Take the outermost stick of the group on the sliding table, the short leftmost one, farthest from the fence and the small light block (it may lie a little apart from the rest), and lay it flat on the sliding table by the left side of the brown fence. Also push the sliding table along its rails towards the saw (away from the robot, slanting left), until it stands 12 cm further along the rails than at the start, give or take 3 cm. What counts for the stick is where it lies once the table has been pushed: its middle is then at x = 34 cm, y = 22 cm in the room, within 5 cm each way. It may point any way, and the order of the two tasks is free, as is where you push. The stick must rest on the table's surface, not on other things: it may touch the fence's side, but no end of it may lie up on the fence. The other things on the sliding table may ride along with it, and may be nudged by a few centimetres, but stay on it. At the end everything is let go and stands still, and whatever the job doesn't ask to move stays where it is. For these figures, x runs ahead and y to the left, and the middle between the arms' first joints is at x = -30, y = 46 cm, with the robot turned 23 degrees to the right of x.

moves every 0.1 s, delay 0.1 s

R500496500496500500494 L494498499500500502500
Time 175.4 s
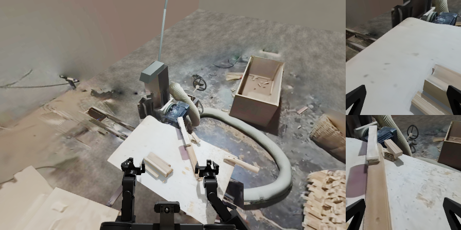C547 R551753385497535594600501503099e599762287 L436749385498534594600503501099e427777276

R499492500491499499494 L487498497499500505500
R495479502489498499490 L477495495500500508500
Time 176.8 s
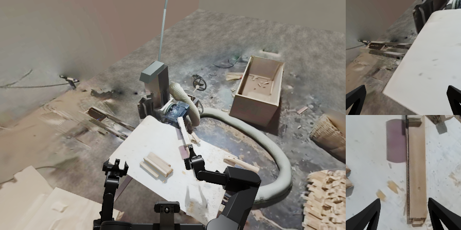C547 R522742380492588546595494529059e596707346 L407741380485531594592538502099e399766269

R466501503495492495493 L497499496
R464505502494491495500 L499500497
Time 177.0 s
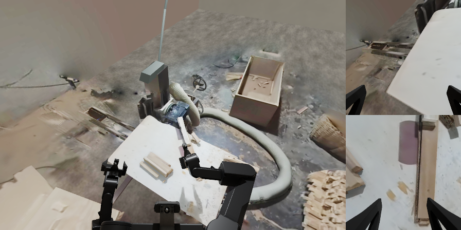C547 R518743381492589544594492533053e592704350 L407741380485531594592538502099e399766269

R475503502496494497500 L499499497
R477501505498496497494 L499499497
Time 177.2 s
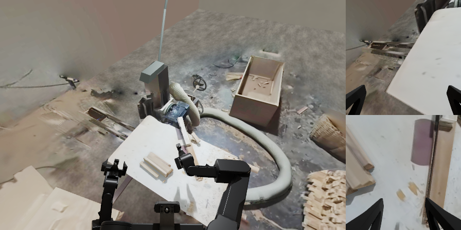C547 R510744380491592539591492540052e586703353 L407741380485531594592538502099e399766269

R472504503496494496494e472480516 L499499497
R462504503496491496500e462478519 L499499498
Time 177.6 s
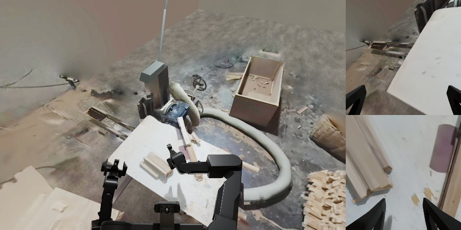C547 R499745379491594534587491549047e576698358 L407741379485531594592539502099e398766268

R473508503498494496500
R462508502497491496500e461485512
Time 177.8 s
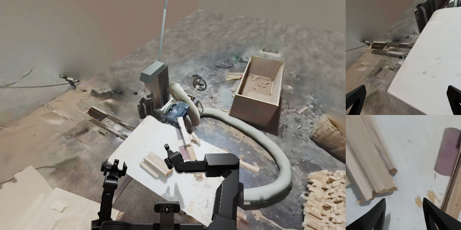C547 R496747379492594532585489552047e571697360 L407740379485531594592539502099e398765268

R472504500498494497500e470479509
R478500507502496496500
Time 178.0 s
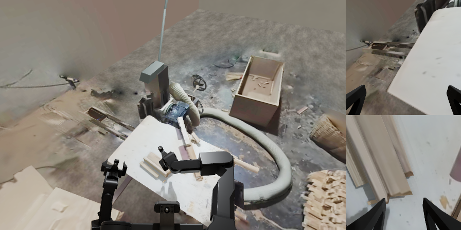C547 R487748377492596528580489558047e565694361 L407740379485531594592539502099e398765268

R474505506500494497500
R463510502497492496500
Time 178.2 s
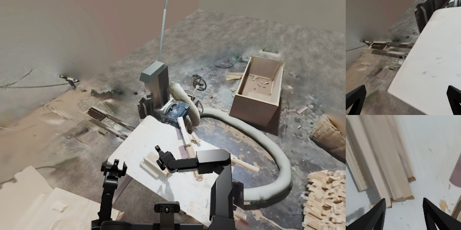C547 R484749379493596529578487561047e559693363 L407740379485531594592539502099e398765268

R473507500498495498500e470485504
R476509502499496498500e472483502
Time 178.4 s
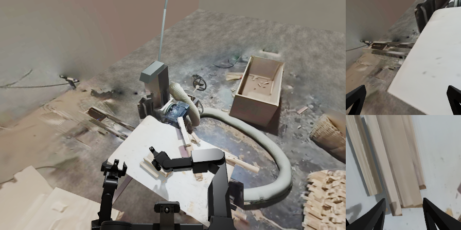C547 R476751376491597524574490566047e554691363 L407740379485531594592539502099e398765268

R476505507502493496500
R467506506500493497500
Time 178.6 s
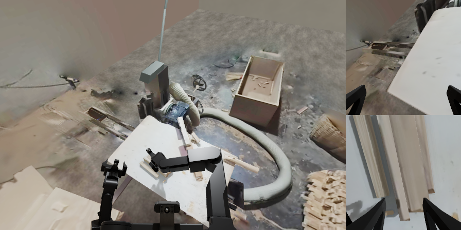C547 R473752378493596526571487569047e548689364 L407740379485531594592539502099e398765268

R473506500499495497500
R481507503500497498500e476491499
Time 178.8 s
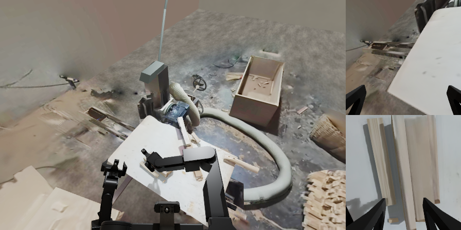C547 R466753377493597525567486573047e542689363 L407740379485531594592539502099e398765268

R484507503500496498500e480490498
R486503507502497497500
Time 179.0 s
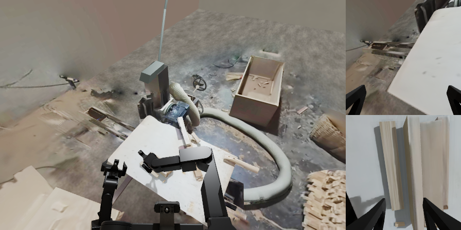C547 R464755376495597523565486575047e538688363 L407740379485531594592539502099e398765268

R483501504501497499500
R487503503500497499500
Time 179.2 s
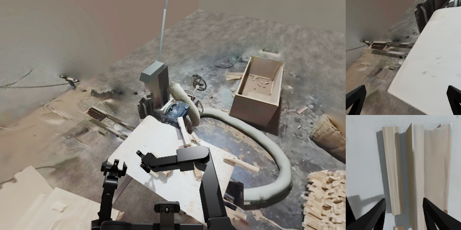C547 R460755376494597523562485577047e535687363 L407740379485531594592539502099e398765268

R491503504
R493503504500499499500e489494498
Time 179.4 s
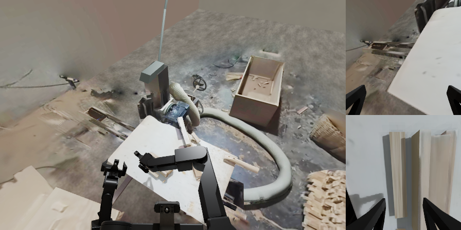C547 R459756377495597523561485578047e534687363 L407740379485531594592539502099e398765268

R492504501e489493498
R492500503501498499500
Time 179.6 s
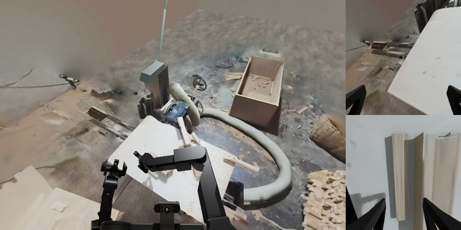C547 R457757376495597522560485579047e532686362 L407740379485531594592539502099e398765268

R491499503
R494500504
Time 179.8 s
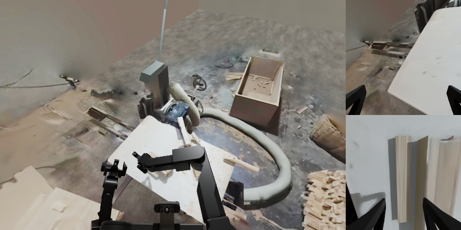C547 R456757376495597522559485579047e530686362 L407740379485531594592539502099e398765268

R497499503
R499500502
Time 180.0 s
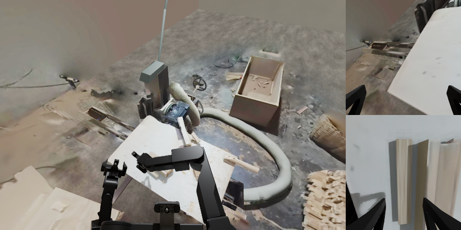C547 R455757376495597523559485579047e530686362 L407740379485531594592539502099e398765268

R499500502
R499500502
R499500502
R499499502
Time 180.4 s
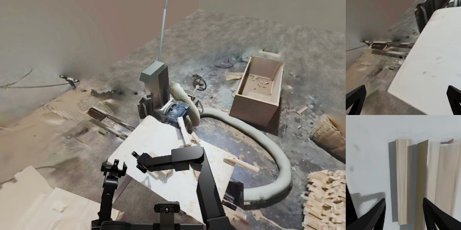C547 R456757377495597522559485579047e530686362 L407740379485531594592539502099e398765268

R499499501
hold
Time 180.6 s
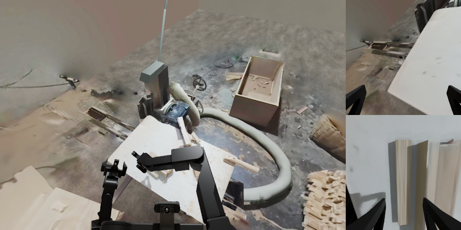C547 R455757377495597522559485579047e530686362 L407740379485531594592539502099e398765268

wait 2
R496501503
R492502507
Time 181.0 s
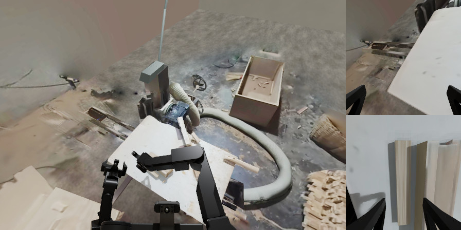C547 R455757377495597523559485579047e529686362 L407740379485531594592539502099e398765268

R490503509
R491505509
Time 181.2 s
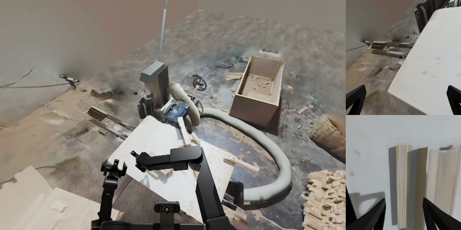C547 R452757379494597523558484580047e527686361 L407740379485531594592539502099e398765268

R496511505
R499516501
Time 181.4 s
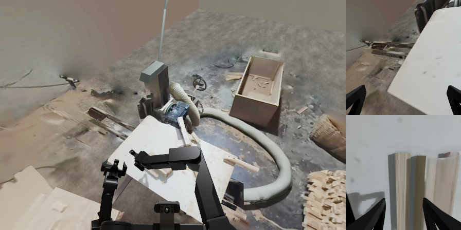C547 R451757381494597524559484579047e526686361 L407740379485531594592539502099e398765268

R502523499
R502527497
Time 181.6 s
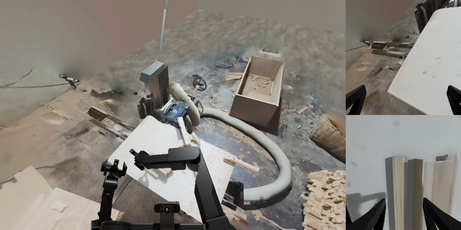C547 R451760382494597524559484579047e525687361 L407740379485531594592539502099e398765268

R502523496
R501518497
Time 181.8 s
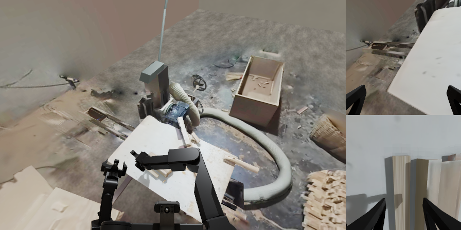C547 R452764382495597523559484579047e525689361 L407740379485531594592539502099e398765268

R500515497
R500516496
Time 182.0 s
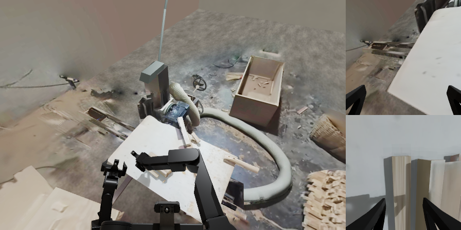C547 R452765382495597524559484579047e525691361 L407740379485531594592539502099e398765268

R500516496
R500512497
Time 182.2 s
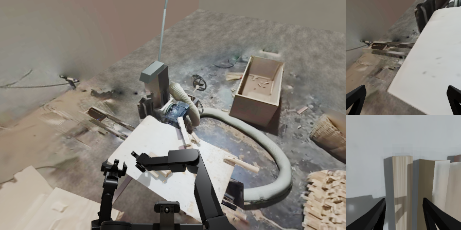C547 R452767382495597523559484579047e525692361 L407740379485531594592539502099e398765268

R500512497
R500513497e501517499
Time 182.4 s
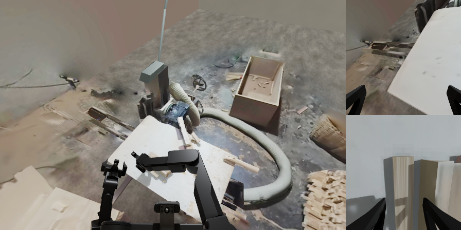C547 R452768382495597524559483579047e524693361 L407740379485531594592539502099e398765268

R501514496e502519499
R501513494
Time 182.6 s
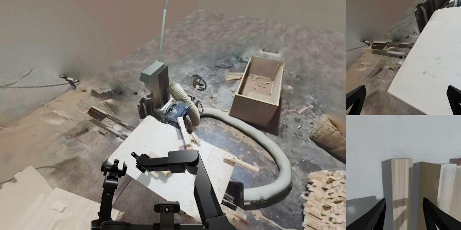C547 R452770381495597524558483579047e524694361 L407740379485531594592539502099e398765268

R500506498
R500504499
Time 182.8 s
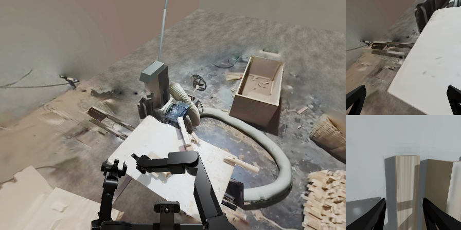C547 R452771381495597524559483579047e524696361 L407740379485531594592539502099e398765268

R501504499
R500504499
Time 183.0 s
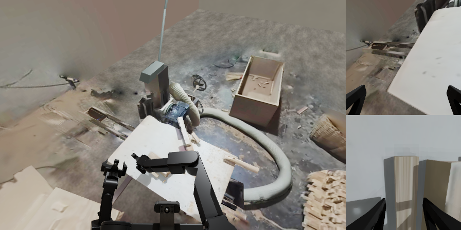C547 R452771381495597524559483579047e524696361 L407740379485531594592539502099e398765268

R500504499
R501504499
R501504498
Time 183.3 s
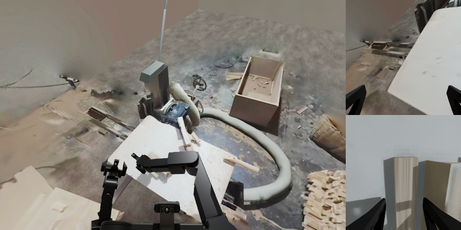C547 R451771381495597523559484579047e524696361 L407740379485531594592539502099e398765268

R500502498
hold
